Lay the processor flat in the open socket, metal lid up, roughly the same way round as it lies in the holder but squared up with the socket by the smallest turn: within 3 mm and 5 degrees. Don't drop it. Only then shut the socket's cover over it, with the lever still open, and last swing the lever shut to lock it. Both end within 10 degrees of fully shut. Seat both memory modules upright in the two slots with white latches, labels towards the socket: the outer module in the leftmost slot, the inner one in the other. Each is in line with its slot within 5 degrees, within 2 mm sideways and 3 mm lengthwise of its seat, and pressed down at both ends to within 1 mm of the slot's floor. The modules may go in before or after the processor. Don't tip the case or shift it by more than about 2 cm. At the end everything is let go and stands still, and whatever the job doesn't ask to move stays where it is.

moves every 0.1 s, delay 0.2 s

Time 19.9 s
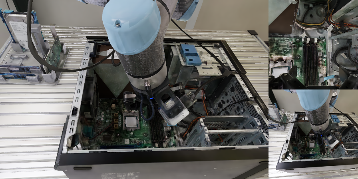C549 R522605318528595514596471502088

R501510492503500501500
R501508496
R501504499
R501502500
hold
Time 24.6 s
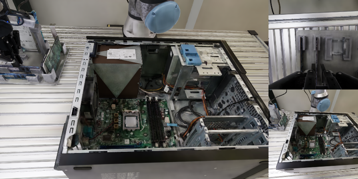C549 R406607362500600500499500600014

R500503500
hold
hold
hold
hold
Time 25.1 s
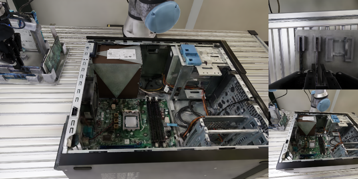C549 R406608362500600500499500600014

R500500500500499500486
R500500500500499500486
R500500500500499500486
hold
hold
hold
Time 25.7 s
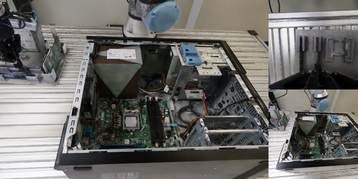C549 R406608362500600500498500600001

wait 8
R500497500
R500494500
R500486500
R499480500
R499469500
R499462500
R501449497
R504442495
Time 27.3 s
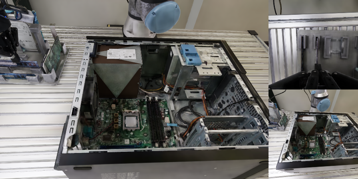C549 R406599362500600500498500600001

R508433491
R511430490
R528440486500504500499
R544451483500508500499
R559464479500517500499
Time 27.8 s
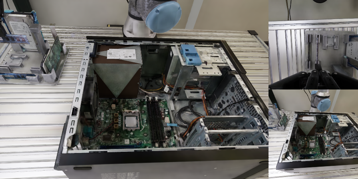C549 R411571358500600501499499600001

R562470478500523500499
R565477477500529500499
R565480476500529501499
R567485475500530501499
R567488474500529500499
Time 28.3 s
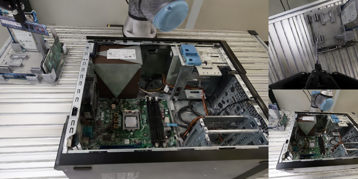C549 R439558348500600501535499594001

R567490474500530500499
R567490474500529500499
R567490474500529501499
R566490474500529500499
R566491473499530500499
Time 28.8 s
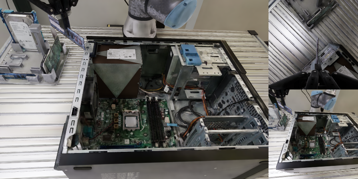C549 R469553336500600501573499568001

R566494473499530500499
R565510475500530500499
R561522477500531500499
R556538481500527500499
R554543482500523500499
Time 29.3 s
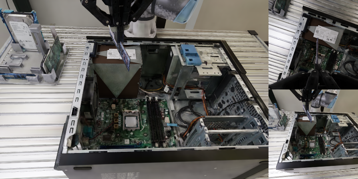C549 R498555324500600500596499527001

R543554485500513500499
R533559487500507500499
R519565492
R512564494
R506556497
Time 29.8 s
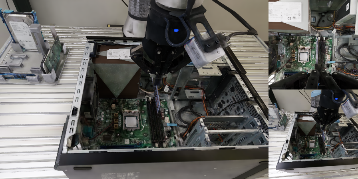C549 R516579317500600500600500506001

R505548497
R503534498
R502527498
R501513499
R501506500
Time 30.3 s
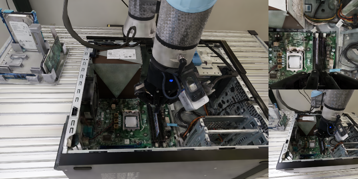C549 R518599316500600500600500506001

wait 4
R500500499
R500502498
R500503499
R500504499
R500503500
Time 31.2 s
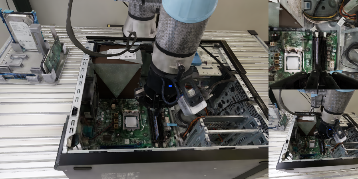C549 R518601315500600500600500506001

R500504500
R500504501
R500504501
R500504501
R500504500
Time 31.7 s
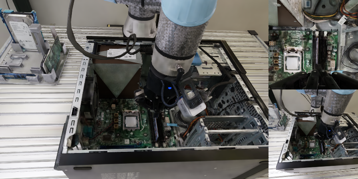C549 R518602315500600500600500506001

R500504501
R500504500
R500504500
R500504500
R500502499
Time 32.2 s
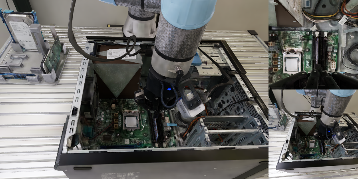C549 R518604316500600500600500506001

R500503500
R500504500
R500504500
R500503500
R500503501
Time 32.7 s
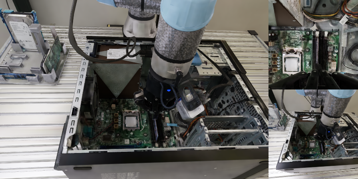C549 R518604315500600500600500506001

R500503501
R500503501
R501503501
R501503501
R500503501
R500503501
R500502500
R500502500
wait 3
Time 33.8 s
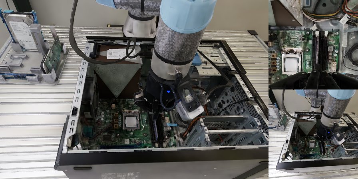C549 R518605315500600500600500506001

R500500500501499500514
R500499500500499500506
R500499500500499500506
R500499500500500500495
hold
hold
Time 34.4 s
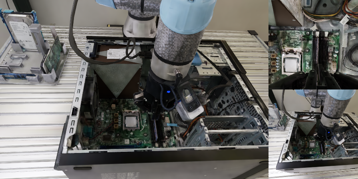C549 R518605315500600500600499507007

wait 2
R500496500
R500491500
R500481500
R500475500
R490467503499499500507
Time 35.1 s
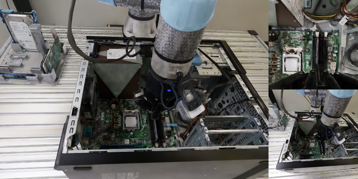C549 R519602316501600501600499506007

R479464507500498500507
R462460512500490500507
R453460515500483500500
R445459517499475500500
R444459517499472500500
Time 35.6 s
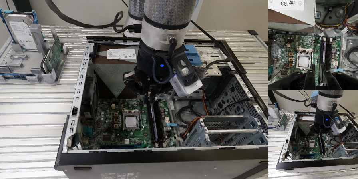C549 R507586319501600501598499517014

R444459517500470500500
R445460517500470500500
R444460517500469500500
R444461518500469500500
R440473519500468500500
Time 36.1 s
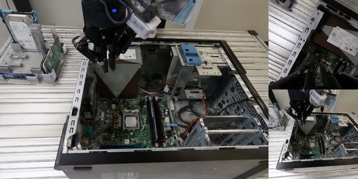C549 R482568327500600501580499560014

R437485520500468500500
R436504521500468500500
R436515520500469500500
R438528520500470500500
R440532519500470500500
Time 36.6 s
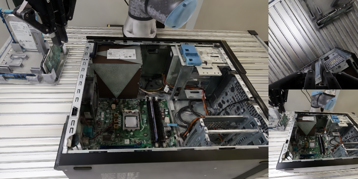C549 R454563336500600500541500591014

R442535519500472500500
R443536518500475499500
R443538518500484499500
R443538518500492499500
R446537517
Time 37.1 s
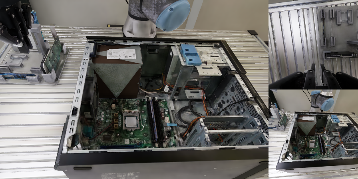C549 R427579345500600500501500600014

R450537516
R464537512
R476537509
R489530505
R494525504
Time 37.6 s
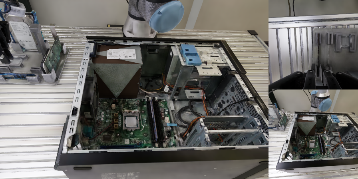C549 R407595351500600500500500600014

R498513502
R499506501
hold
hold
R500506501
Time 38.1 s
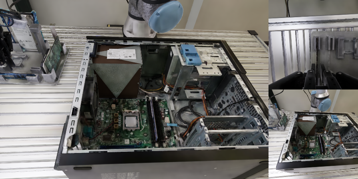C549 R406602352501600500500500600014

R500511501500499500500
R500516501
R500516500
R500512500
R501508500
R501504500
R501504500
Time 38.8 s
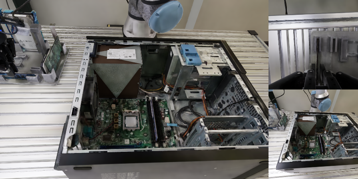C549 R405607352500600500499500600014

R500502500
hold
hold
hold
R501501500500500500486
R501500500500500500486
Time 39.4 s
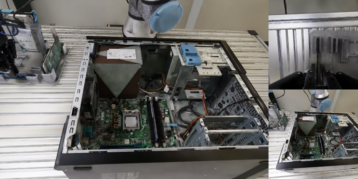C549 R405608352500600500499500600014

R500500500500500500486
hold
hold
hold
hold
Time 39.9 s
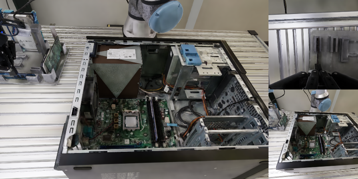C549 R406608352501600500499500600001

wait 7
R500497500
R500494500
R500487500
R500481500
R500470500
R500463500
R503449497
R506441494
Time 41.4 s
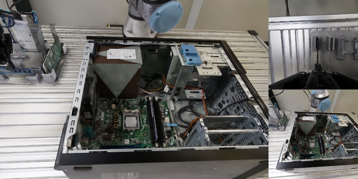C549 R406598352501600500499500600001

R520436490
R532440487
R550451484500505501499
R558461482500510501499
R566469482500520500499
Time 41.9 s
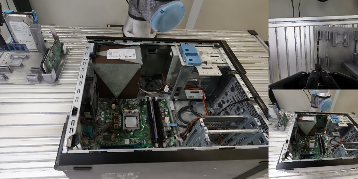C549 R416572348500600500500500600001

R566470483500526500499
R567471482500531500499
R567472482500532500499
R569476481500533500499
R569479480500533500499
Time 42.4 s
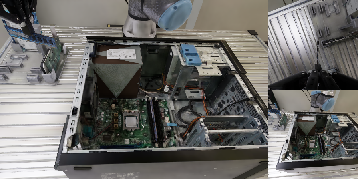C549 R446559339500600500539499592001

R570482479500533500499
R569484479500533500499
R570496480500533500499
R570507481500533501499
R569521483500533500499
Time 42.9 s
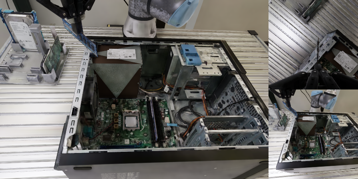C549 R478551330500600501580499560001

R567527483500533500499
R565533484500530500499
R565533484500528500499
R556542486500518500499
R548551487500510500499
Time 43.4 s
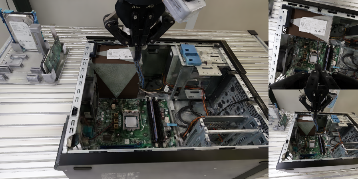C549 R508563322500600500599500515001

R530562490
R519566492
R508560495
R507552495
R505537497
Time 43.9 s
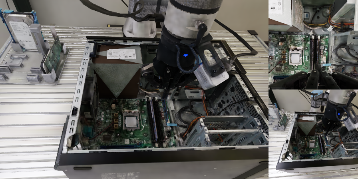C549 R522589317500600500600500506001

R504528498
R502514500
R501507500
hold
hold
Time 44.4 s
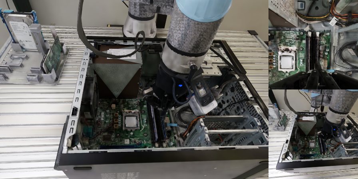C549 R523600316500600500600500506001

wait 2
R500502500
R500504500
R500504500
R500504500
R500503500
R500504500
R500502501
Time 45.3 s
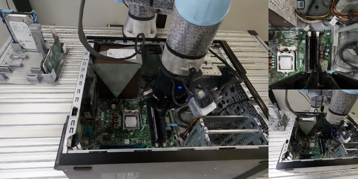C549 R523602316500600500600500506001

R500502501
R500502500
R500502499
R500503500
R500503500
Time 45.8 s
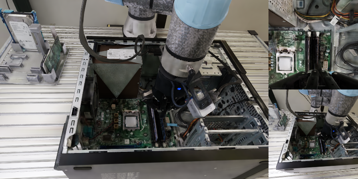C549 R523603316500600500600500506001

R500503500
R500503500
R500502500
R500502500
R500502500
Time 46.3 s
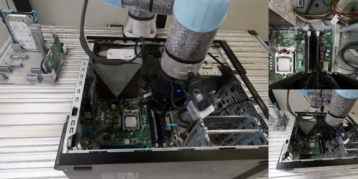C549 R523604316500600500600500506001

R500502500
hold
hold
hold
hold
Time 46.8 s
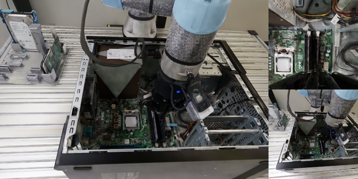C549 R523605316500600500600500506001

hold
R500500500500500500514
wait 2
R500500500500500500492
R500500500500500500490
R500500500500500500490
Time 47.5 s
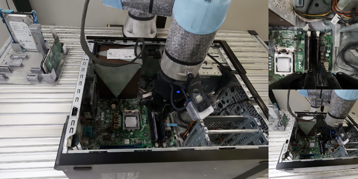C549 R523605316500600500600500506015

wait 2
R500496500
R500492500
R500482500
R500475499
R495466497500500500530
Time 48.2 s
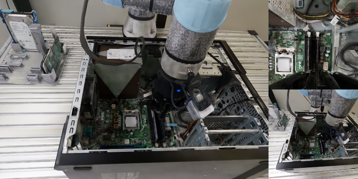C549 R523603316500600501600500506005

R490462494500500500530
R480459490499500500540
R474459487499500500540
R477468489499500500540
R484478492500500500540
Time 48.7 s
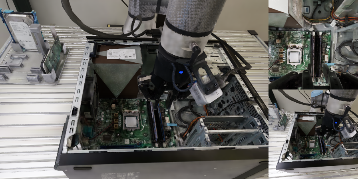C549 R518587313500600500600500506041

R493490497500500500536
R496495498500500500524
R499498500500500500512
hold
hold
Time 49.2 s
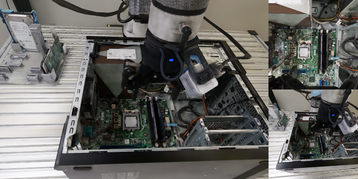C549 R514581311500600501600500506087

hold
hold
hold
hold
hold
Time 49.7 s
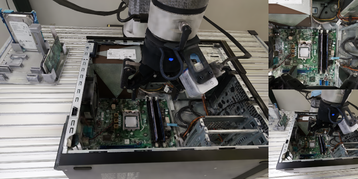C549 R513581311500600501600500506087

hold
hold
hold
hold
hold
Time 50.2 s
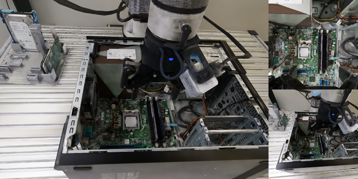C549 R513581311500600500600500506087

hold
hold
hold
hold
hold
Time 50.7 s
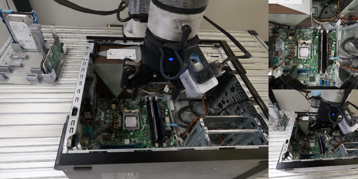C549 R513581311500600500600500506087

done
